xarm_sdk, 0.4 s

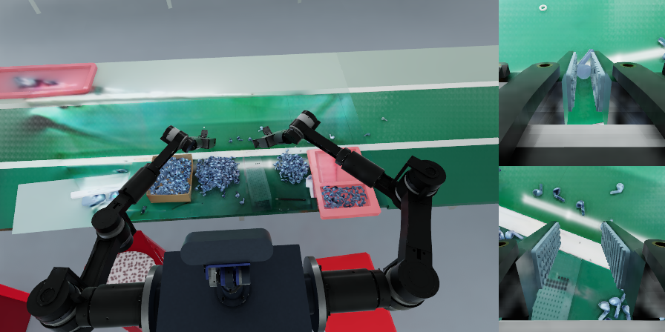R 682 -120 126, 59 23 -77, 37 -93 0, 37. L 775 120 30, 66 -12 -75, -19 -98 -1, 12. Camera -136 -35 1152, 56 -2 -83, -6 -100 -1
right.set_servo_cartesian([681.9, -120.3, 126.0, 179.9, -39.4, 21.8])
right.set_gripper_position(374)
left.set_servo_cartesian([775.0, 120.3, 29.6, -179.1, -41.8, -11.7])
left.set_gripper_position(122)

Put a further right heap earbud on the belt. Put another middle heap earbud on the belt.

right.set_servo_cartesian([682.0, -118.8, 124.0, 180.1, -39.7, 21.9])
right.set_gripper_position(397)
left.set_servo_cartesian([781.0, 117.4, 22.2, -179.1, -41.8, -11.7])
left.set_gripper_position(83)
